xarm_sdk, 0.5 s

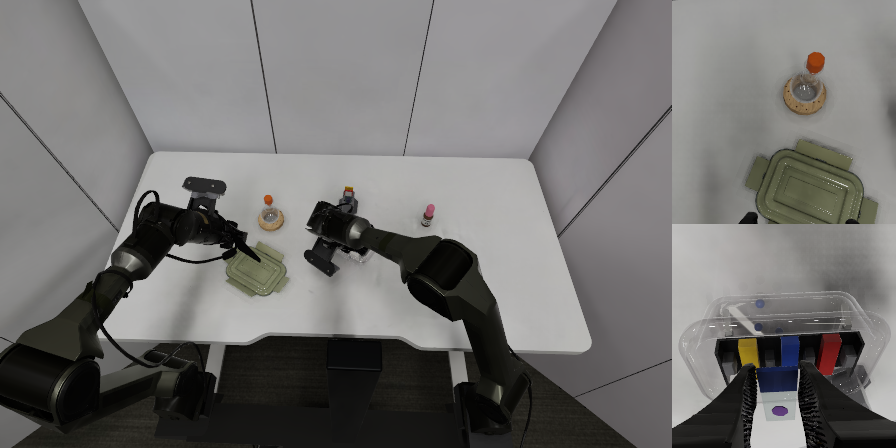R 341 -14 87, 36 -20 -91, 54 84 3, 21. L 280 243 208, 49 -10 -86, -20 -98 0, 41. Camera -162 -14 910, 56 3 -83, 5 -100 0
right.set_servo_cartesian([341.3, -14.4, 87.3, 177.9, 24.3, 146.3])
right.set_gripper_position(178)
left.set_servo_cartesian([280.4, 242.9, 207.9, -179.9, -30.3, -11.4])
left.set_gripper_position(353)

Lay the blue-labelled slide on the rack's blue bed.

right.set_servo_cartesian([357.1, -12.8, 84.5, 175.7, 26.2, 146.1])
right.set_gripper_position(80)
left.set_servo_cartesian([280.3, 242.9, 207.8, -180.0, -30.3, -11.4])
left.set_gripper_position(342)
